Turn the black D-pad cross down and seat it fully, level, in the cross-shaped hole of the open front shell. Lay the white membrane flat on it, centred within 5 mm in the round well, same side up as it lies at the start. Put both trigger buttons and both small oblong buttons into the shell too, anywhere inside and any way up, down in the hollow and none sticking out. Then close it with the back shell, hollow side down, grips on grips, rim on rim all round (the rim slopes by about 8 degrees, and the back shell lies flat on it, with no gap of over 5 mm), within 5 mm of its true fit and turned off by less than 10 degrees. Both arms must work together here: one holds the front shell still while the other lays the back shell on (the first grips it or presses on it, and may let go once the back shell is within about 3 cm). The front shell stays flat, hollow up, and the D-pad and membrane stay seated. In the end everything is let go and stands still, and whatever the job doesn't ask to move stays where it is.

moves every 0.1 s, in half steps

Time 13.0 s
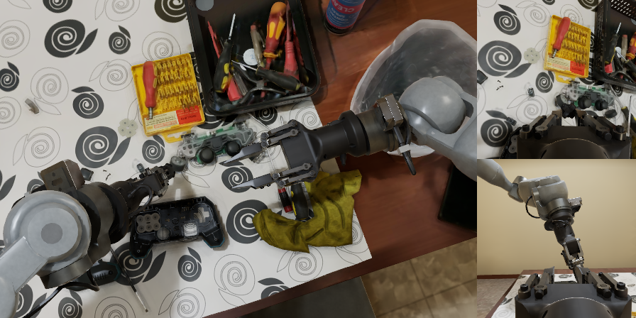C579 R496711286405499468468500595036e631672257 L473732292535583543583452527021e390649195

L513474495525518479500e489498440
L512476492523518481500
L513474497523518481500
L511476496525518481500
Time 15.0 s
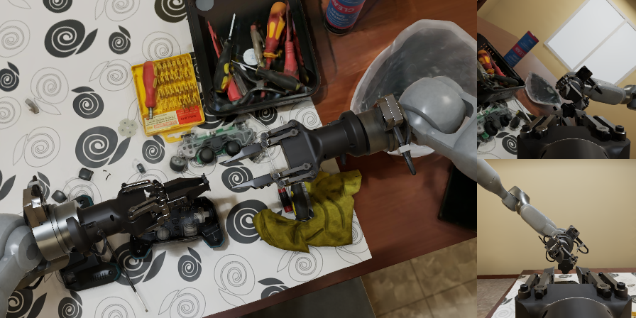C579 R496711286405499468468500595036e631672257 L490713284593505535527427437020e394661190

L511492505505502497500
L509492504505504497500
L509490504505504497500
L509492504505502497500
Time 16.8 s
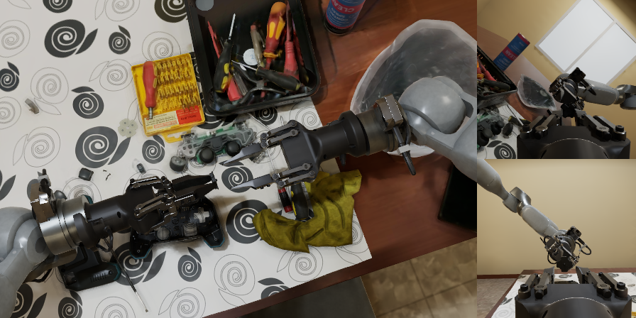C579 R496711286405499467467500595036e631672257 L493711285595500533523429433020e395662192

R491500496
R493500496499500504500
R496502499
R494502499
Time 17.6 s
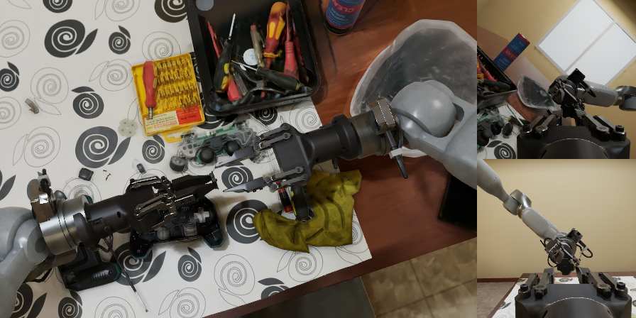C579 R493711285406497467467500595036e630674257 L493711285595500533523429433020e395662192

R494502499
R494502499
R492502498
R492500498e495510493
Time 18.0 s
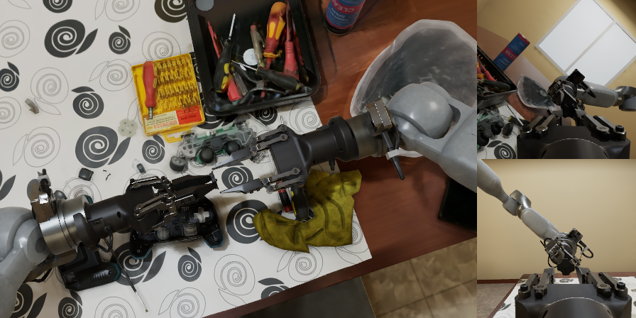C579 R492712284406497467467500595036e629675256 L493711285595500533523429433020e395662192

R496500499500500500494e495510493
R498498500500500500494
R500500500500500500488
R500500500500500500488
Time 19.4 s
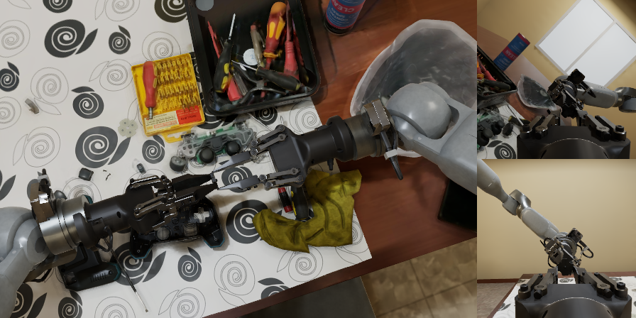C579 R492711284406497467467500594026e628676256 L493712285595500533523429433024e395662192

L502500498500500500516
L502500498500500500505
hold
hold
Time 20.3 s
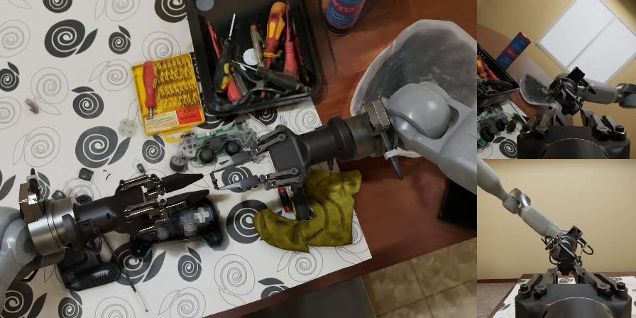C579 R492711284406497467467500594026e628676256 L489711284595503531524430433041e394660191

R502504498512490492500 L474504498498504518500
R505510497524482485500 L475504501498508528500
R505504505530480484500 L476494505501510531500
R503504503530480484500 L476496505501510531500
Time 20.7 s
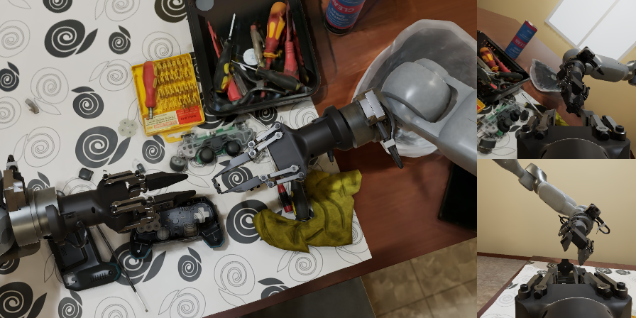C579 R493714283411512457456490589026e627673260 L483713284594522526534435432041e391654190

R503504503530480484500 L476500505499508531500
R503504503530480484500 L478500505499508531500e493480503
R503504503530478484500 L479498503499510531500e495482505
R503504503530478484500 L478494507502510529500
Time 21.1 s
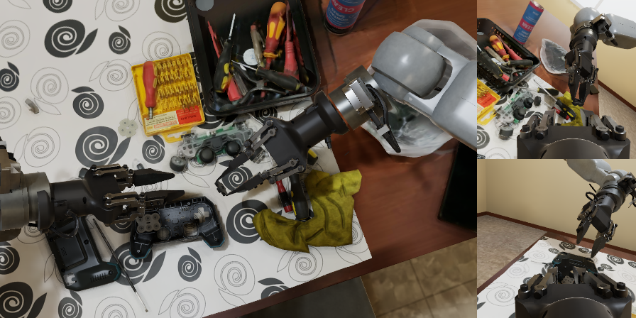C579 R494717283421532449441479578026e625670266 L479713284588543519543443430041e390649192

R502502502530480484500 L475494509502508529500
R502502500530480484500 L478498507499508531500
R502504500530478484500 L478502507499510531500
R500504500530478484500e481466541 L482502508499510531500
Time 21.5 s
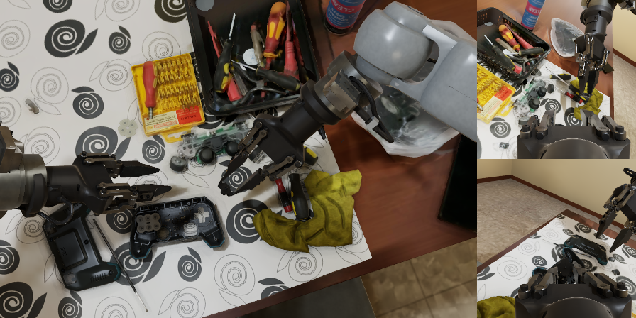C579 R496719282434552447427472563026e622666272 L474714286577562514550453427041e389644196

R500502500530478484500e480462543 L484504509499510531500e498460534
R504504501531478482500 L484504509501510531500e499454539
R502504500530478484500 L482508508499510531500
R498502498528478484500 L482508508499510531500
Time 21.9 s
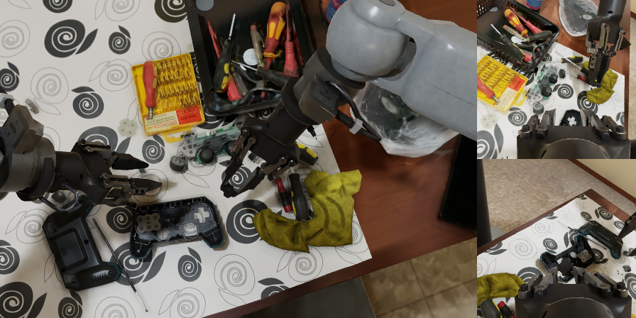C579 R497722282449571451416471545026e618661279 L470715287563577509554464424041e389636203

R498502500523482487500e478464536 L482510514501508525500
R496498499518486492500e482458533 L478514516499506520500e510440545
R501502504519488490500 L478518516498504518500e513452542
R501502504516490491500 L478514517498504516500
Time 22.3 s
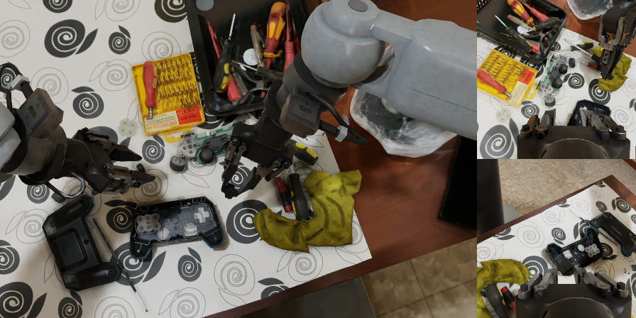C579 R497723282460581457410473533026e614655284 L467718290552585506555472421041e391626212

R498500498514488493500 L481516518499504514500
R500502500514490493500e485466523 L481520518498504516500
R498502500514490493500e484458525 L483520519498502516500e519462541
R502502502514490491500 L483518523500502516500
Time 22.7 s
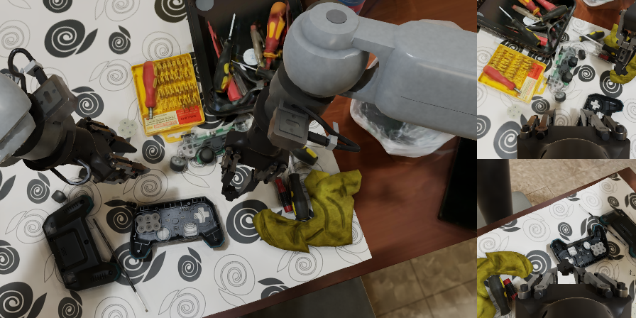C579 R498724282467586462406475524026e611650288 L464721294543590504555477420041e394621220

R500500502512492494500 L484516517499502512500
R498500500509492496500 L486516515500502510500
R500502502512492492500e483464521 L483518519499504512500e524464538
R498502500514490493500e478456524 L485520521499504514500e533456546
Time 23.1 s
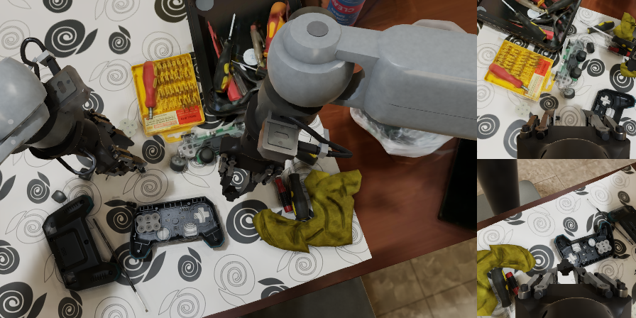C579 R498725282473590467404478517026e608647291 L463725297536593502554481418041e398617226

R500498502514488493500 L481520522500504516500
R499500504512492494500 L481518518501502515500
R498500502512492494500 L483516519499502512500
R500502500512490492500e475462519 L485518521499502514500e538468541
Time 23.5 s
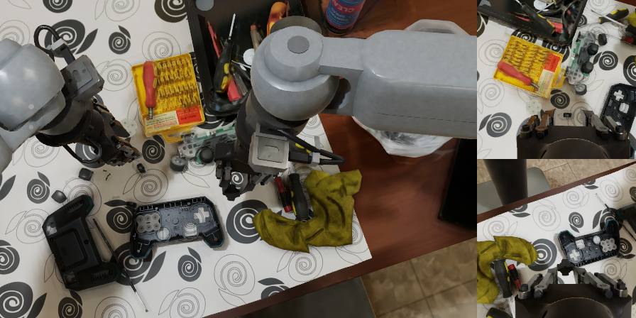C579 R498726282479594473402481509026e604643293 L460728301528596502554486417041e403613233

R498502500514490493500e471454520 L485522521499502514500e545462545
R499500504514490491500 L479518522500504516500
R500500502512492494500 L480516518501502513500
R496508499512490494500 L485516519501504513500
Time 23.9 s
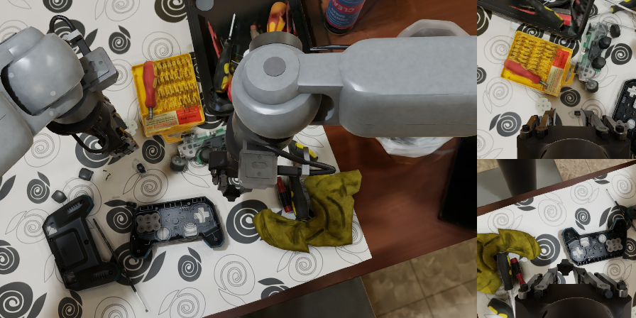C579 R498726282486597480401486502026e599637296 L458732305519598501553491415041e411609240

R497516497514490493500e463464516 L483522519498504516500e550474542
R495516495514490491500e455458518 L486522517498504516500e559468546
R496512499514490491500 L481516520500504516500
R496510499510492494500 L482514516501500513500
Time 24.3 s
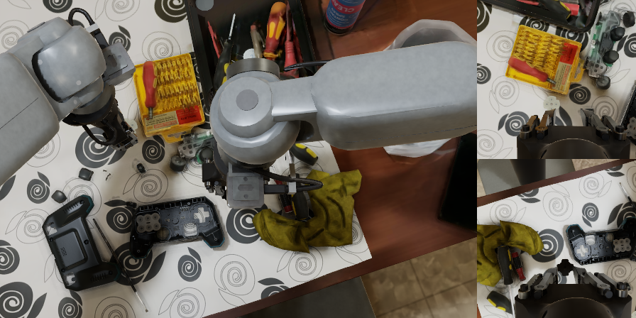C579 R497730282492599488401491495026e592632299 L456736308509600500551495414041e420605247

R495512495507492495500 L489514514500500508500
R492514498507494497500e467472509 L490516510e536486522
R491514496505496497500e465468509 L491514510499500504500e540482523
R493512503507496495500 L485510513501502506500
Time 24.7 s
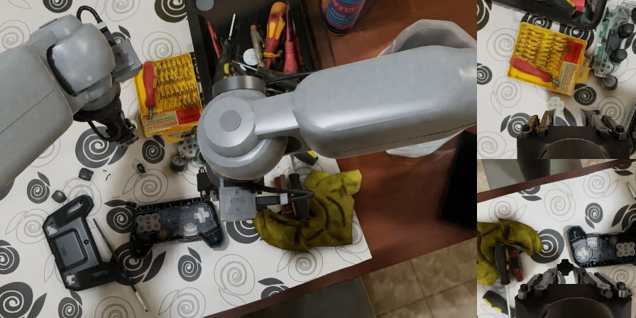C579 R496733281495599491401494491026e587629300 L455739310506600500550496414041e425604251

R491510502505496497500 L489510512501500504500
R492510500504496499500 L492512506501500504500
R491510502e477482503 L492510506e522496513
R494510499502498498500e474480504 L492508506499500504500e524494514
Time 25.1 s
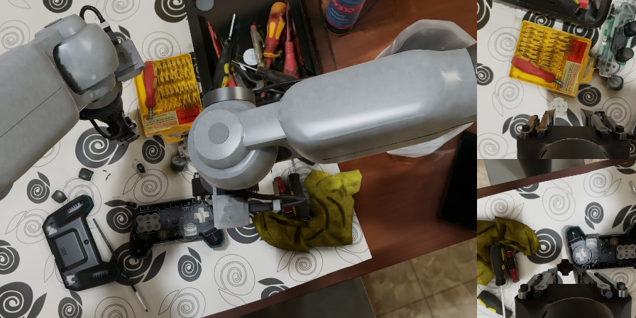C579 R495735280496600493401495489026e583628301 L455741311505600500550498413041e428605253

R495506503505498497500 L490506508
R493506503 L492506506
R493506503504498499500 L493508505499500504500
R495506503e481488502 L495506505
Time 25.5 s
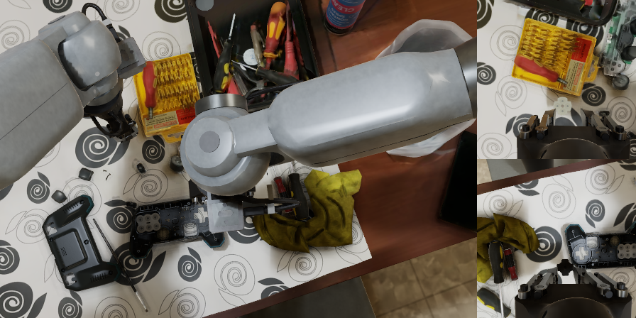C579 R494736280497600496401497488026e579626301 L454742312503600500550498413041e430605254

R496508499502498498500e479486501 L495506505
R495506503 L493506505
R494504501504498499500 L495506505502500502500e515498507
R494504501 L495506505e517496508
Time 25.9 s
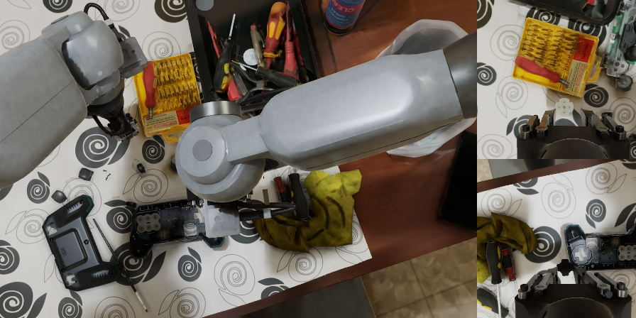C579 R493738280498600497401498486026e576625302 L454743313502600500550499413041e432606255

R496506499502498498500 L493504505499502504500
R496506501 L492504506
R496508501502498498500 L496506507
R498506502e484490500 L495506503
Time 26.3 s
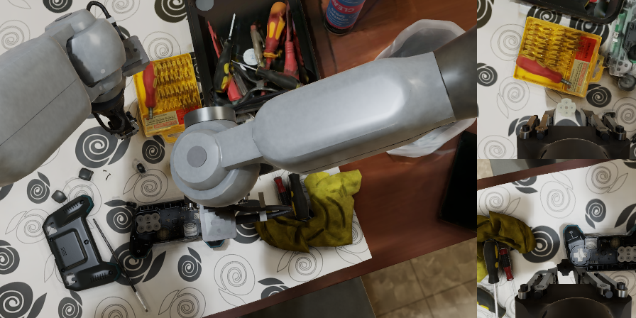C579 R493739280499600498401499485026e574625302 L453744314501600499549499413041e434606256

Re487488501 L496502501
R499498504 L496500501
R497498503 L496500501
L498500502
L498500502
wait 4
R491504496
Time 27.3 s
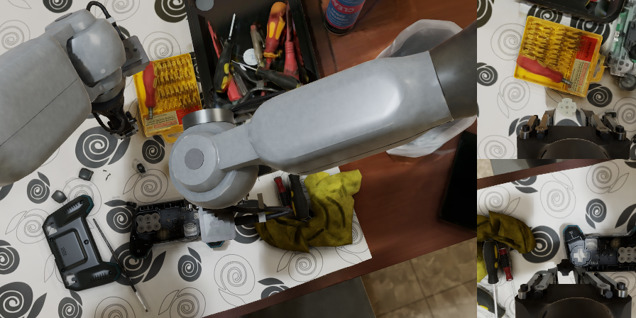C579 R492739280499600499401499485026e573624302 L453744314501600500549499413041e434606256

R481506492
R478508487
R479508485
R481508485
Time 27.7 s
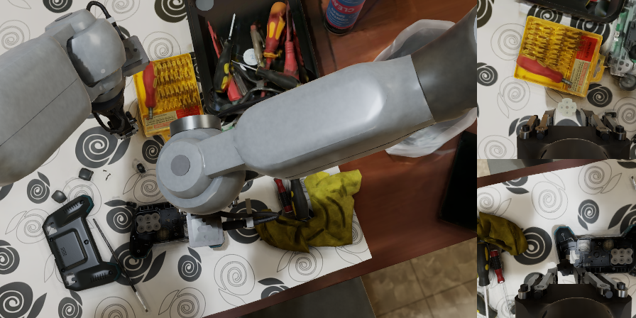C579 R488740279499600499401499485026e569625302 L453744314501600500549499413041e434606256

R482506488
R490504491
R494508492
R495512493
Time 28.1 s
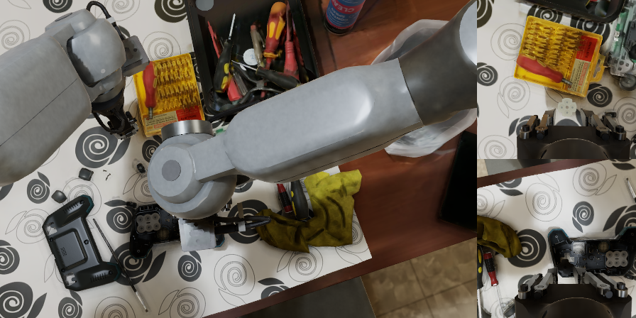C579 R486741277499600499401499485026e566626301 L453744314501600500549499413041e434607256

R495514493
R497514495
R497514497
R497512497
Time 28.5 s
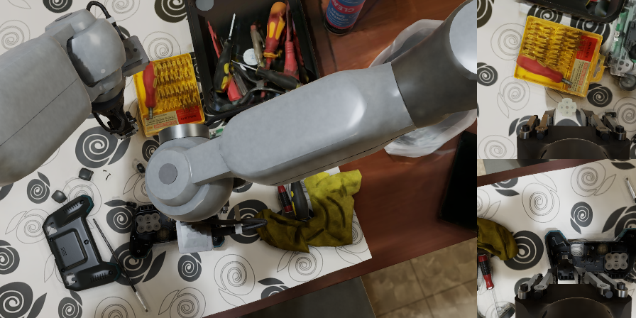C579 R485743277499600499401499485026e565627301 L453744314501600500549499413041e434607256

R499512496
R499508496
R500508498
R500508498
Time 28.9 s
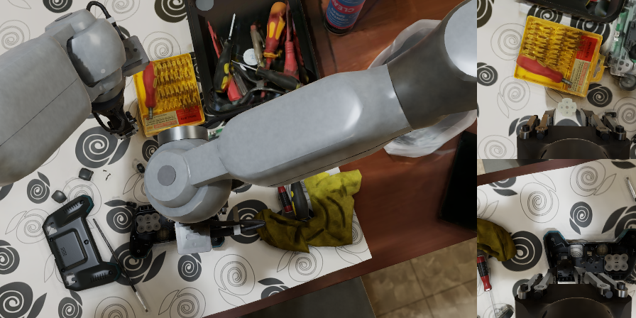C579 R485744277499600499401499485026e564628301 L453744314501600500549499413041e434607256

R500510498e502520498
R500510498e502522498
R503512497
R502510498
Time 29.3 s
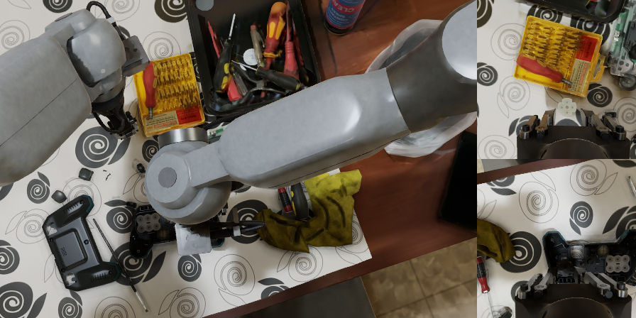C579 R485746276499600499401499485026e565630301 L453744314501600499549499413041e434607256

R502510498
R502510498
R502512498
R500510498
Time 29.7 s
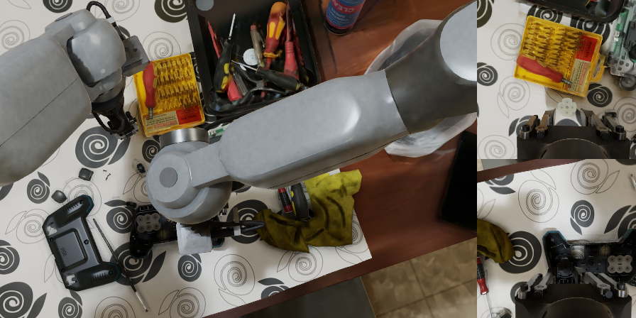C579 R485748277499600499401499485026e565631301 L453744314501600499549499413041e434607256

R500506498
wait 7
R500500498
hold
hold
hold
hold
hold
R500504498
R500506500
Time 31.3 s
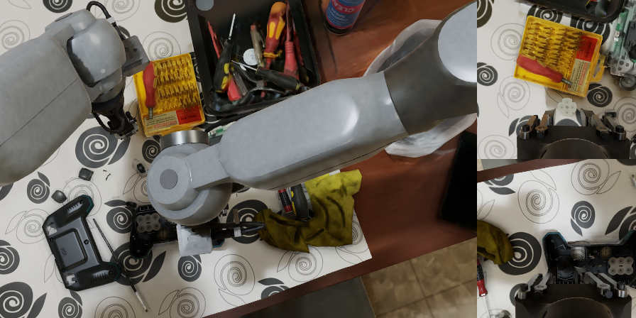C579 R485749276499600499401499485026e565632301 L453744314501600499549499413041e434607256

R500506498
R500506500
R500504502
R502504502
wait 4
R502502502
R502500502
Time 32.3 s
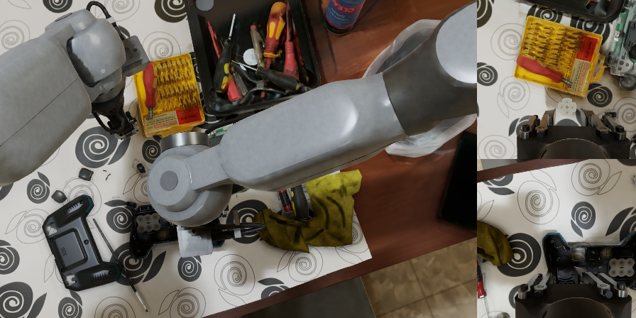C579 R485749276499600499401499485026e564633301 L453744314501600499549499413041e434607256

R502500502500500498514
hold
hold
R502502502500502500495
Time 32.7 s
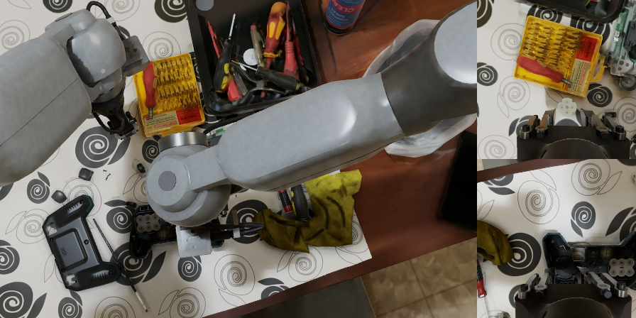C579 R485749276500600499401500485034e564632301 L453744314501600499549499413041e434607256

R502502502500502500495
R502500500
R500500500
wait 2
R500496500
R500492500
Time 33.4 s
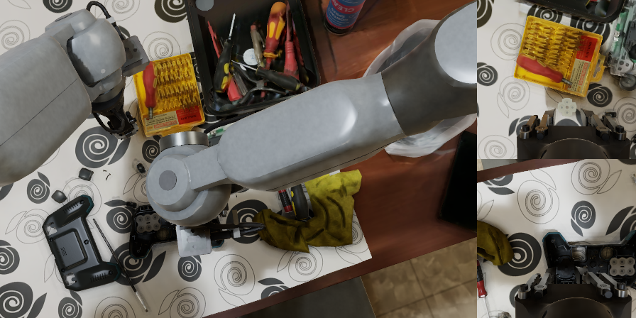C579 R485749276500600499401500485031e564632301 L453744314501600499549499413041e434607256

R500484500
R500478500
R498470502
R498466502
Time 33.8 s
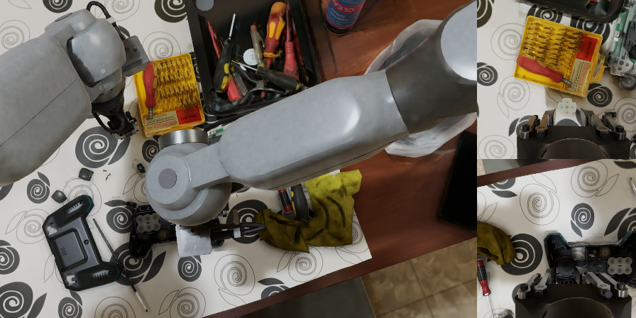C579 R485746276500600499401500486031e565631301 L453744314501600499549499413041e434607256

R497462503
R499462504
R499466504
R500468502502498500512
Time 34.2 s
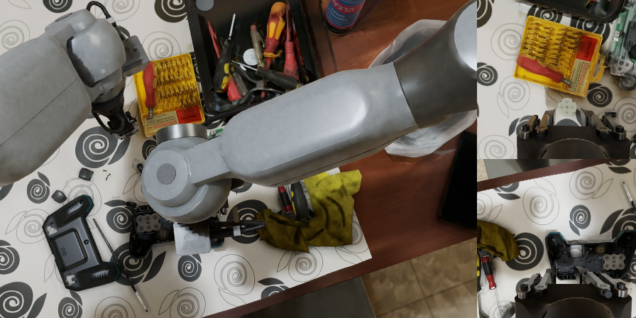C579 R485740276500600499401500486032e566627301 L453744314501600499549499413041e434607256

R500466502502498500512
R498462502500500500509
R497462503
R497462503
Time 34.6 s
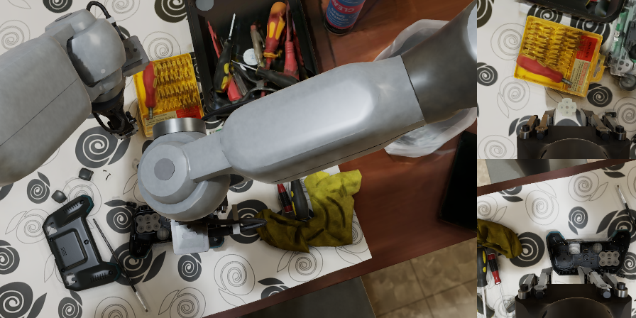C579 R485735276500600499401500486042e567625301 L453744314501600499549499413041e434607256

R500464502e500464500
R500464502e498460500
R499468504
R498482502
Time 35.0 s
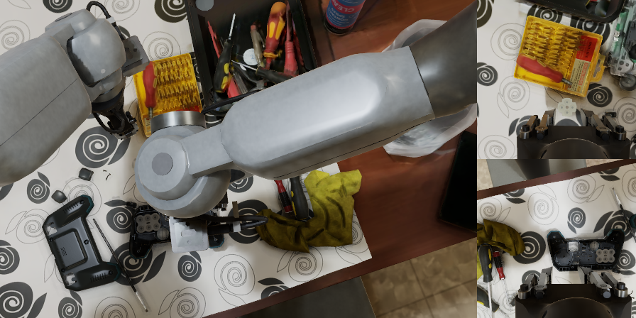C579 R485729276500600499401499486042e567619301 L453744314501600499549499413041e434607256

R498490500
R500494500
R500494500
R500494500
R500494500
R498496498
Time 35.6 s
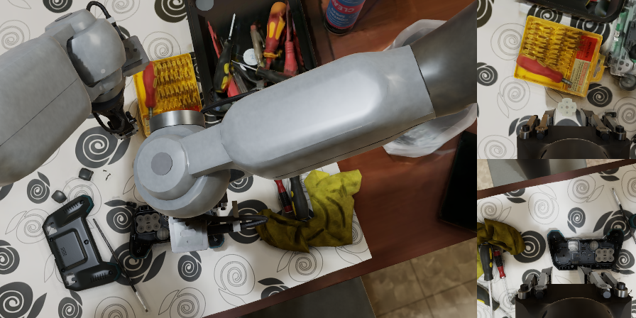C579 R485728276500600499401499486042e567619301 L453744314501600499549499413041e434607256

hold
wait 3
R505500505e510500500
R521504517501500506500e541504501
R540508530501502513500e584508501
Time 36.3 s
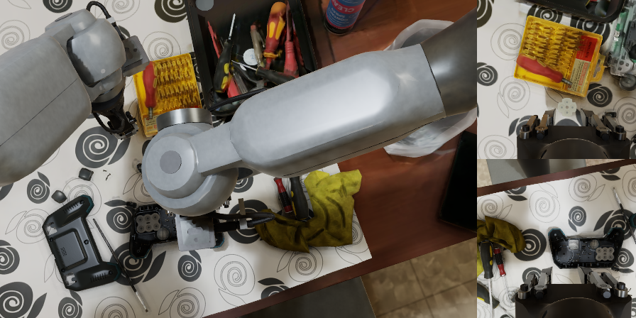C579 R487728278496600500401496485042e573619301 L453744314501600499549499413041e434607256

R565510537498504516500e622514495
R580510535498504520500e648518482
R592508527497506522500e666520466
R596504511497506522500e668520448
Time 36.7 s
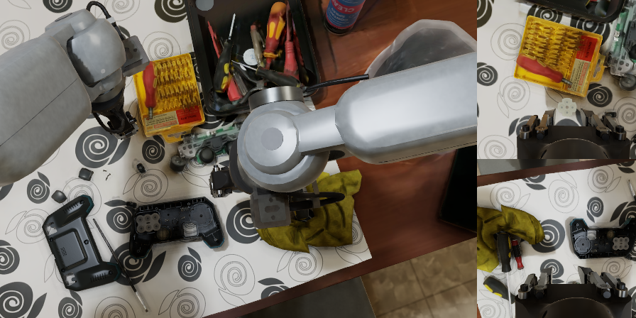C579 R501729284482598499403482485042e599621297 L453744314501600499549499413041e434607256

R590498500499508522500e661518434
R580494489499508520500e644516424
R569492483498506518500e622512423
R551492483499504514500e591508432
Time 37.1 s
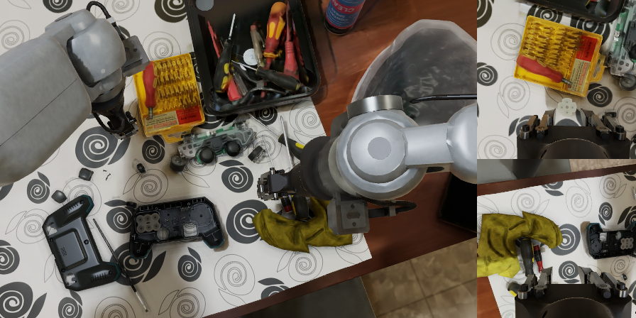C579 R514727282468595500406468487042e624624285 L453744314501600499549499413041e434607256

R533494489498504508500e555504455
R516500493e525502479
R506502499
hold
